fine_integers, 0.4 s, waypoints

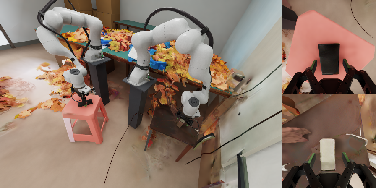R -34 -817 56, 29 -6 -96, -21 -98 -1, 86. L -416 33 36, 1 -1 -100, -47 -88 0, 85. Camera -762 -730 832, 67 35 -65, 55 -83 12
-3364,-81651,5552,30644,-3261,4601,8560,-41602,3261,3637,30449,-7544,125,8516

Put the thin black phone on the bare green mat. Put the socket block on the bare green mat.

-3378,-81448,5749,30628,-3366,4599,4571,-41699,3356,3707,30534,-7563,93,4571
